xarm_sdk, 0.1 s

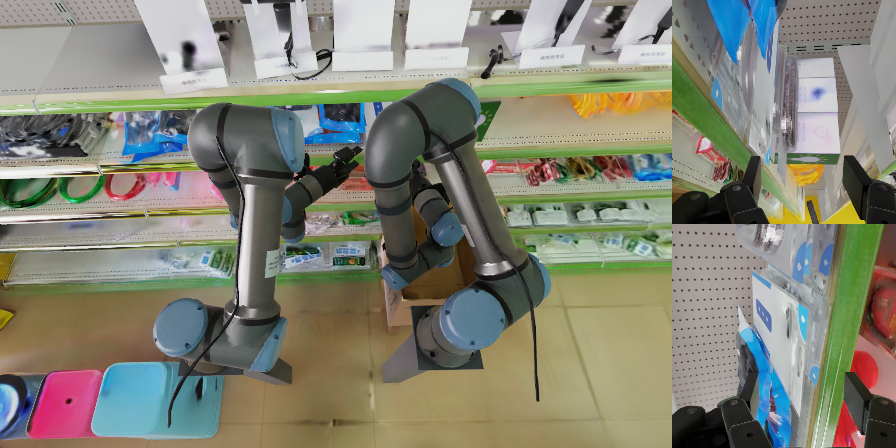R 503 -232 76, 92 23 -31, -30 -6 -95, 60. L 520 -92 103, 67 -73 -12, 6 -11 99, 58. Camera -154 -33 953, 46 1 -89, -2 -100 -2
right.set_servo_cartesian([503.4, -232.3, 76.2, -107.9, 0.8, -76.0])
right.set_gripper_position(580)
left.set_servo_cartesian([519.8, -92.5, 103.1, 96.8, -2.0, 42.5])
left.set_gripper_position(561)

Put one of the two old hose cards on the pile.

right.set_servo_cartesian([504.6, -225.9, 77.0, -105.7, 0.1, -76.1])
right.set_gripper_position(584)
left.set_servo_cartesian([520.0, -80.2, 108.6, 97.4, -1.8, 41.4])
left.set_gripper_position(558)
